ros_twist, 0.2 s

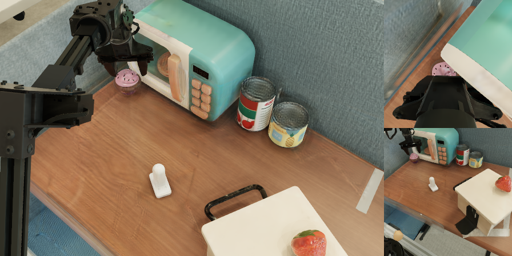R 406 272 68, 18 14 -97, 68 -73 2, 43. Camera 60 -192 600, 47 41 -78, 66 -75 0

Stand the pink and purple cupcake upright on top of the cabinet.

twist: {linear: {x: -0.004, y: -0.002, z: -0.007}, angular: {x: 0.00, y: 0.00, z: 0.00}}
gripper: {position: 0.043}
